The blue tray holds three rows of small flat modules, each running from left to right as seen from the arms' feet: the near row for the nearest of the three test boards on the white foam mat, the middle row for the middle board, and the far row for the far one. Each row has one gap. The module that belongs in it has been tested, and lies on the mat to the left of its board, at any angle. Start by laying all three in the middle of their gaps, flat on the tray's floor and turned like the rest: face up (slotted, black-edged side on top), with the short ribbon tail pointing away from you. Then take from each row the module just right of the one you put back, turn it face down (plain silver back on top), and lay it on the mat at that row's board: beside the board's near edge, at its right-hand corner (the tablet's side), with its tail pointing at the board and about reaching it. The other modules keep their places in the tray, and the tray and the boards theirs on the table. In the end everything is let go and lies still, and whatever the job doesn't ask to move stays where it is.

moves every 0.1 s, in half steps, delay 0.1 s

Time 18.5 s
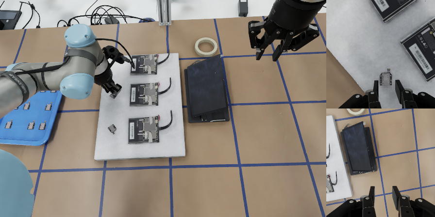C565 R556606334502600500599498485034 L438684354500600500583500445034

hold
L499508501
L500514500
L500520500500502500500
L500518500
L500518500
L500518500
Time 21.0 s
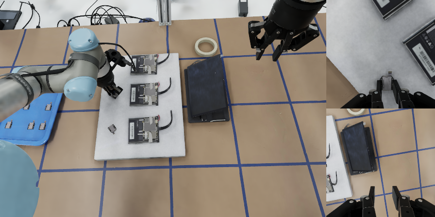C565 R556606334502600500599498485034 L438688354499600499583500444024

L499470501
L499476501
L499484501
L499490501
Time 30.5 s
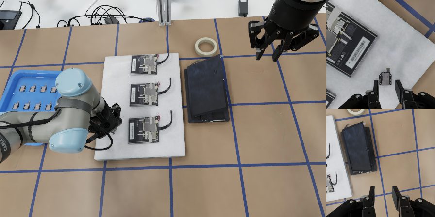C565 R556606334502600500599498485034 L439684319500600500421500439034

hold
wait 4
L499506501
L501512501
L501516501
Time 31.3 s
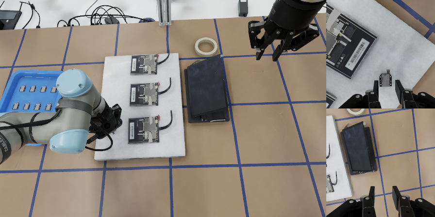C565 R556606334502600500599498485034 L440684318500600500421500439034

L501520501
L501520501
L500516500
L500514500
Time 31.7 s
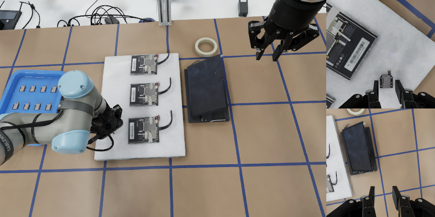C565 R556606334502600500599498485034 L440687319500600500421500439034

L500510500
L500508500
L500508500
L500506500
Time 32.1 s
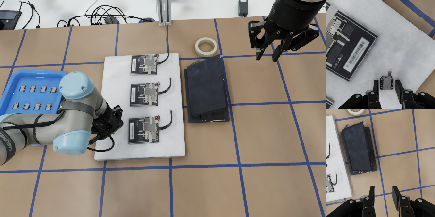C565 R556606334502600500599498485034 L440688319500600500421500439034

L500504500
hold
hold
L500502500499500499465
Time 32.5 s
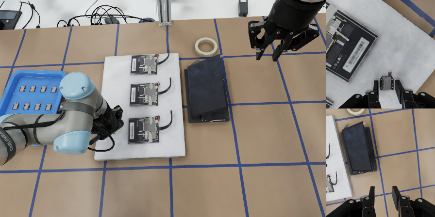C565 R556606334502600500599498485034 L440688319500600500421500439034

L500502500500500500465
L500500500500500500466
hold
L500500500500500500475
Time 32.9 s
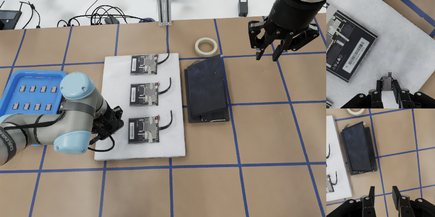C565 R556606334502600500599498485034 L440688318500600500421500439023

L500500500500500500476
L500488500500500500476
L500476500500500500476
L500468500
L499470501
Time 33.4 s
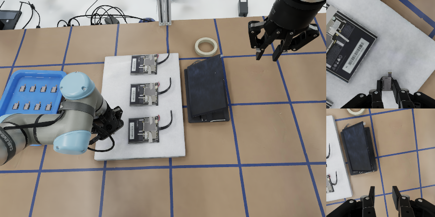C565 R556606334502600500599498485034 L440687318500600500421500439023

L499478501
L499486501
L499490501
L499494501
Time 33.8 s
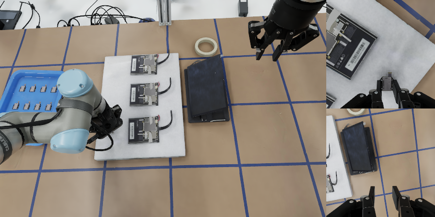C565 R556606334502600500599498485034 L440685318500600500421500439023

L500496503
hold
hold
hold
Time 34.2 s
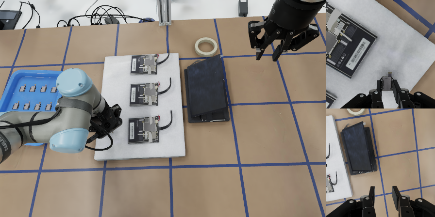C565 R556606334502600500599498485034 L440684319500600500421500439023

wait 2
L497502500500498500490
L490502504500492500490
L478502509500480500490
L461502518500468500490
L442500525500454500490
L426500531500440500490
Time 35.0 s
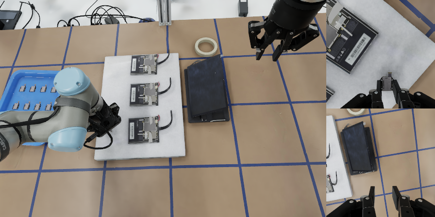C565 R556606334502600500599498485034 L437684320500600500427500432024

L407500536500428500490
L392502537499416499490
L376502539499406499490
L362502539499396499490
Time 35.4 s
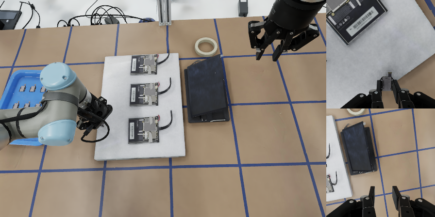C565 R556606334502600500599498485034 L427684324500600501447500415024

L351502536500388500490
L341500532500382500490
L334500528500378500490
L326500521500374500490
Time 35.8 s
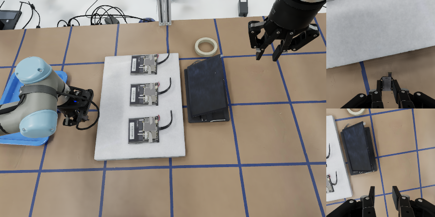C565 R556606334502600500599498485034 L407684329500600501496501400024

L322502514499372499490
L320502507499372499490
L320502499499374499490
L324502492500376500490
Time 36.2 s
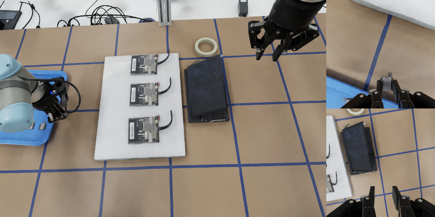C565 R556606334502600500599498485034 L389684331500600500542500409024

L329502485500380500490
L334502479500384500490
L344502474500392500490
L355502471500400500490
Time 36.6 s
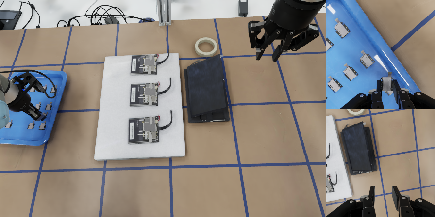C565 R556606334502600500599498485034 L368684330500600501581500441024

L371502470499408499490
L386502471499420499490
L405502472499432499490
L425502477500446500490
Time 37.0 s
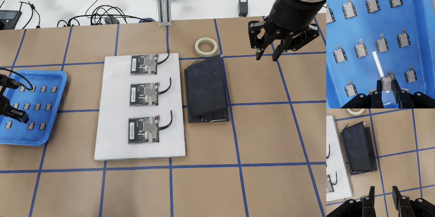C565 R556606334502600500599498485034 L350684326500600500598500480024

L446502481500460500490
L464502488500476500490
L480502492500486500490
L490502496500492500490
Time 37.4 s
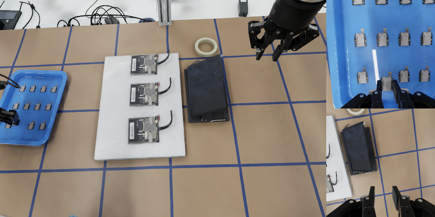C565 R556606334502600500599498485034 L344684324500600500600500495024

L496502499
hold
hold
hold
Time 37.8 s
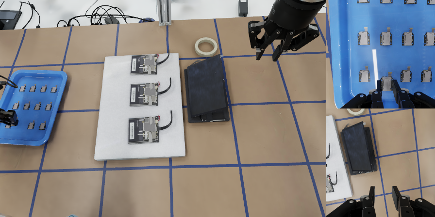C565 R556606334502600500599498485034 L344684324500600500600500498024

L500510500
L500520500
L500526500
L501532499
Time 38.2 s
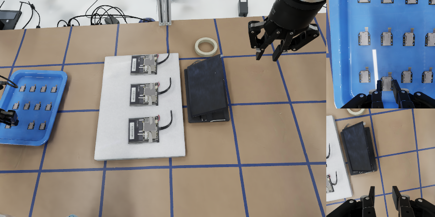C565 R556606334502600500599498485034 L343685324500600500600500498024

L501532499
L501530499
L501526499
L501524499
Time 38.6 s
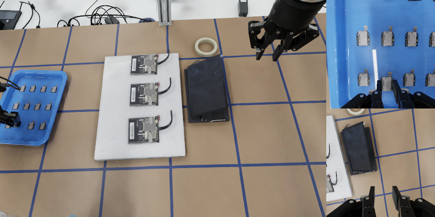C565 R556606334502600500599498485034 L343689324500600500600500498024

L501522499
L501518499
L501514499
L501512499
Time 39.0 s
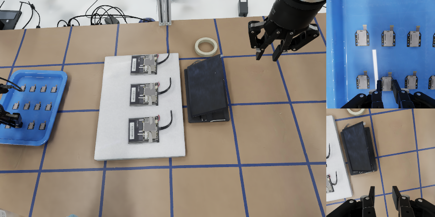C565 R556606334502600500599498485034 L343691324500600500600500498024

L503508497
L503508497
L503506497500502500514
L503504500500502500510
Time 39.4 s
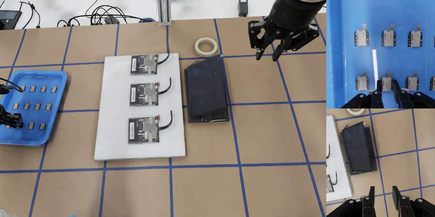C565 R556606334502600500599498485034 L343692324500600500600500498024

L501502499500502500510
L501502499499500499510
L501488499499500499510
L501476499
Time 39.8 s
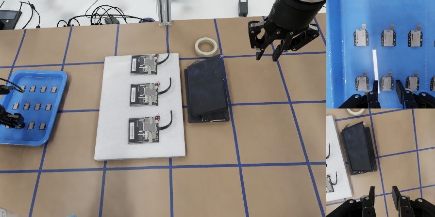C565 R556606334502600500599498485034 L343692324500600500600500497034

L500468500
L499470501
L499476501
L499484501
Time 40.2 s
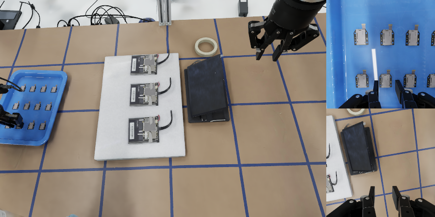C565 R556606334502600500599498485034 L344690324500600499600500497034

L499490501
L499492501
L499494501
L500496503
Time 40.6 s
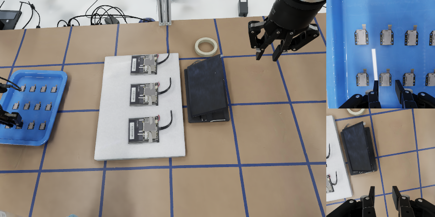C565 R556606334502600500599498485034 L344689324500600500600500497034

hold
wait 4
L525500494
L572500478
L594502469
